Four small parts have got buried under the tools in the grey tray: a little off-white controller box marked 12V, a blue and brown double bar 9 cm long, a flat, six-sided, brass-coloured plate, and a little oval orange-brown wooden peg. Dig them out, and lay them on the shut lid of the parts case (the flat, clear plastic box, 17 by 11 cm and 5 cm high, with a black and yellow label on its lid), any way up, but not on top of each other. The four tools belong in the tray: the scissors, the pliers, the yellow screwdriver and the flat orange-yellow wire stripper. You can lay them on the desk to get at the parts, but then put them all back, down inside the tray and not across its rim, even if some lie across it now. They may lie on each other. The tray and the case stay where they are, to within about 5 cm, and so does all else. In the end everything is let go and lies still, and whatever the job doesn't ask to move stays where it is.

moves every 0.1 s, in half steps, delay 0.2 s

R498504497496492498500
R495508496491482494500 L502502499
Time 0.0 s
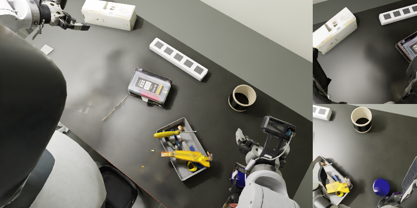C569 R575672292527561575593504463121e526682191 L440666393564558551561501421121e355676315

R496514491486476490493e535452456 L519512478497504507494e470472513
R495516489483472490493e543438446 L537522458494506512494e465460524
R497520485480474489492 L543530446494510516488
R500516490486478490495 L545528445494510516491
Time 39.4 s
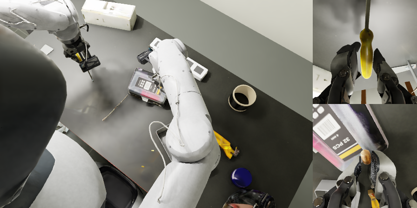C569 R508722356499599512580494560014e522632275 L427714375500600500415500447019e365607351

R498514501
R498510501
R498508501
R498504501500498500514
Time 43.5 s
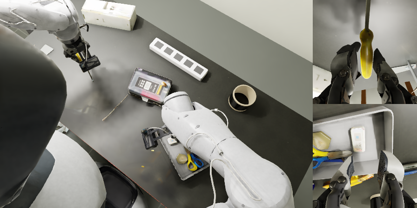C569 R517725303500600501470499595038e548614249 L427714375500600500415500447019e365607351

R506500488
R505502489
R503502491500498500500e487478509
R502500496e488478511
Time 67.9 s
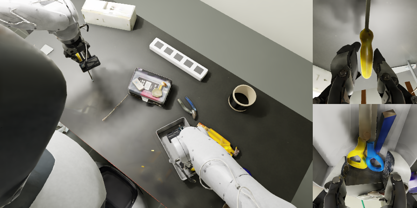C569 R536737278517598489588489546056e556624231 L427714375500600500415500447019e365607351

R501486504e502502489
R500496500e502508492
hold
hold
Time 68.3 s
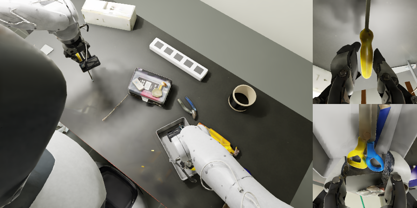C569 R537733279518598490588489546056e556623230 L427714375500600500415500447019e365607351

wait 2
R488498511498500504490
R476498519494500509490
R464500532492500513490
R458500538489500515490
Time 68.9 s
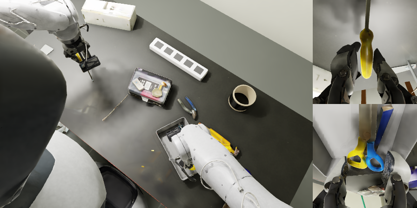C569 R535733279515598488589492545056e556623231 L427714375500600500415500447019e365607351

R472500529494498509490
R477502526496498508490
R471502522492500513490
R474500525494500512490
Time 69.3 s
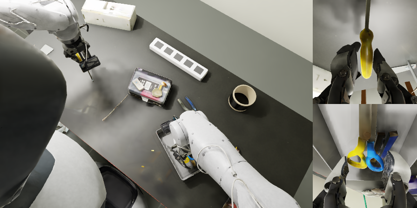C569 R528733285505598481589504546056e554625238 L427714375500600500415500447019e365607351

R484502519496500508490
R486508512
R490510510498500501490
R488510508499498503490
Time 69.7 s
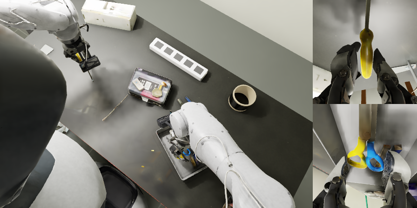C569 R524733289499598478588511546056e552627242 L427714375500600500415500447019e365607351

R490510510499498503490
R491508508
R492510506
R495512503
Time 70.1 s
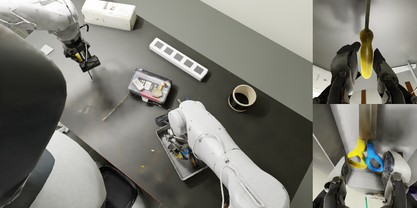C569 R522735290498597477588512546056e551629244 L427714375500600500415500447019e365607351

R498510501
R501506502
R500504500498500501514e496494508
R500504500498500501507e496492508
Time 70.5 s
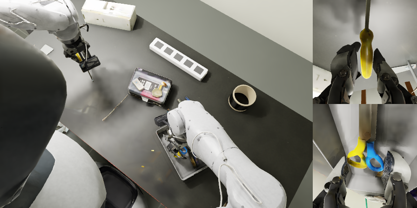C569 R522736290498597477588513546056e551629245 L427714375500600500415500447019e365607351

R502500503501500497505
hold
hold
hold
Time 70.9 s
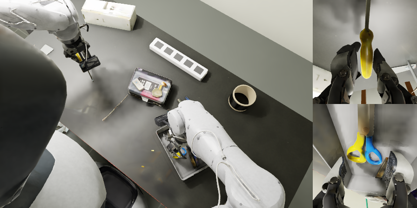C569 R522737290498597477588513546063e550629246 L427714375500600500415500447019e365607351

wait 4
R500470500
R500440500
R509426499506504501495
R515428497513506501495
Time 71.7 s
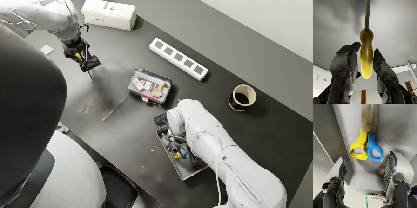C569 R521731290498597476588513546063e551626244 L427714375500600500415500447019e365607351

R528456491523512501487
R534484489533516502489
R535500481534518503484
R531502478531518503489
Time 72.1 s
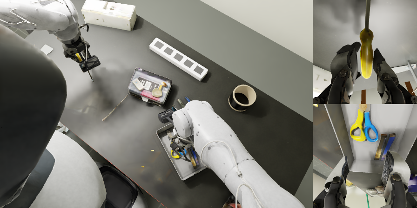C569 R525722290497599489590508542052e555620234 L427714375500600500415500447019e365607351

R526508482523514501489
R520512484513508501493
R515512487507506503500
R512510489504504502500
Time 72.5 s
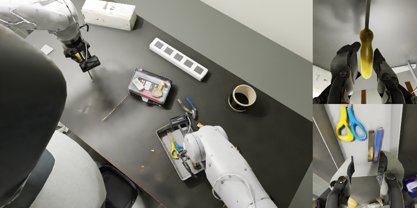C569 R532723288496599511594500534034e558621216 L427714375500600500415500447019e365607351

R510510490504502499500
R509510492504502499500
R508510490504504502500
R509510492
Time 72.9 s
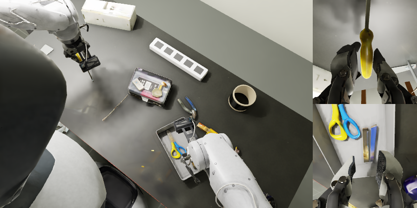C569 R534725286496599514595499532033e559622212 L427714375500600500415500447019e365607351

R508508490503502501500
R505506494e500510486
R499504496
hold
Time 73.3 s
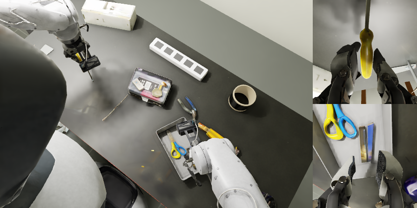C569 R536726285496599517595499530033e559623209 L427714375500600500415500447019e365607351

hold
hold
R501514497492500498500
R500528500485498496500
R498544504488498496500
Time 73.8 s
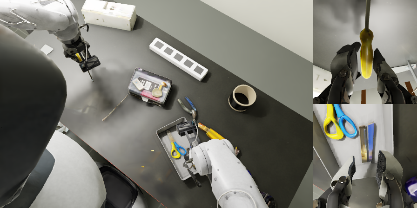C569 R535727285496599516595500530033e559624210 L427714375500600500415500447019e365607351

R497552502493498497500
R497544499
R498532497
R499518498
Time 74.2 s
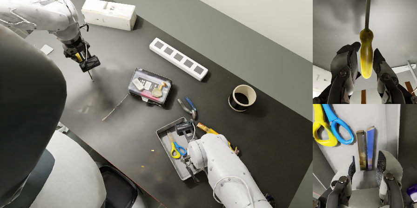C569 R535736285498600509595500531033e559627218 L427714375500600500415500447019e365607351

R499512498
R500506500500500500467
R500502500500500500467
R500502500500500500478
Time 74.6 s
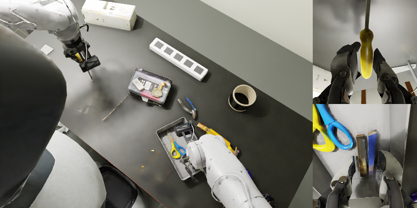C569 R535738285498600509595500531028e558628219 L427714375500600500415500447019e365607351

R500502500500500500478
R500502500500500500478
R499490498
R499478498
R500448500
R501424502
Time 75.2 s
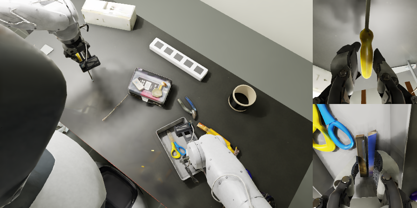C569 R535736285498600508595500531023e558627218 L427714375500600500415500447019e365607351

R503420508e502486460
R503428508e499494464
R501460504
R499484503
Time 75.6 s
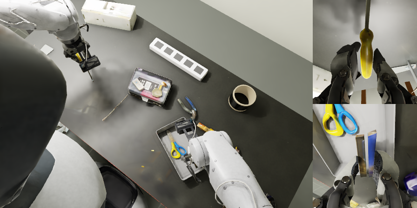C569 R535724285498600508595500531023e559624213 L427714375500600500415500447019e365607351

R500496500
R500496500
R500496500
R500496500
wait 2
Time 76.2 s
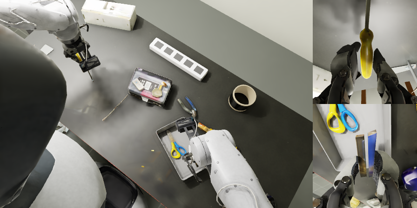C569 R535721285498600508595500531023e559624211 L427714375500600500415500447018e365607351

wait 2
R487498523500494500490
R472496548500488500490
R464496564499486498490
R461498563499486498490
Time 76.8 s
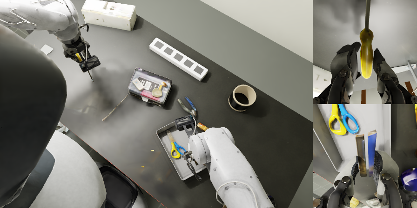C569 R533720290497600509594500534023e558623216 L427714375500600500415500447018e365607351

R461498563500486500490
R463498562500486500490e485516563
R461498563500488500490e484520565
R458500563500490500490
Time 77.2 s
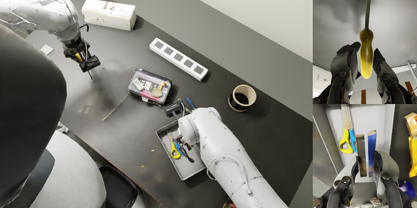C569 R526719302497600508590499543023e556624230 L427714375500600500415500447018e365607351

R458502563500486500490
R459502564500482500490
R461500563500484500490
R461502563500486500490
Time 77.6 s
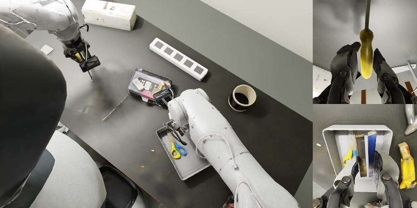C569 R518718315496600508586499551023e552626242 L427714375500600500415500447018e365607351

R459502564500486500490e463522559
R458504563500486500490e461524556
R457504564500486500490
R458504563499486498490
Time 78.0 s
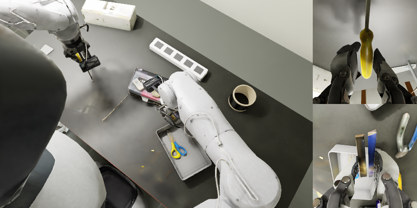C569 R511718327495600507580499560023e545628254 L427714375500600500415500447018e365607351

R458502563500486500490
R458502563500486500490
R458502563500486500490
R457502561500488500490
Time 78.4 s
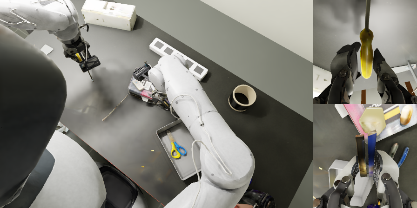C569 R504718340495600507574499567023e535631265 L427714375500600500415500447018e365607351

R458504563500484500490
R457506564500480500490
R458506558500482500490
R464512547500490500490
